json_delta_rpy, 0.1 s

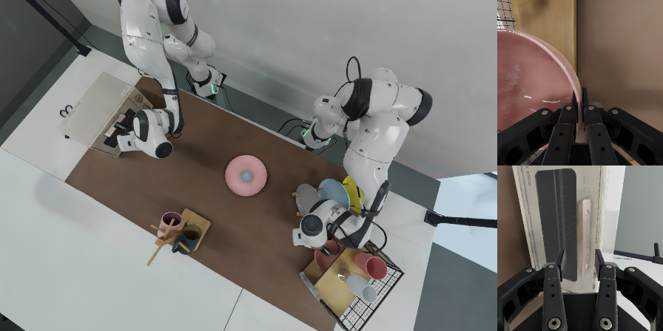R 530 -471 198, -1 -91 -41, 0 -41 91, 41. L 593 602 77, 16 50 -85, -27 -81 -53, 6. Camera 570 216 967, -19 -10 -98, -46 89 0

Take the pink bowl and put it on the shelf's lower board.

{"left": {"position": {"x": 1.0, "y": 2.8, "z": -2.0}, "grip": 0.00}}
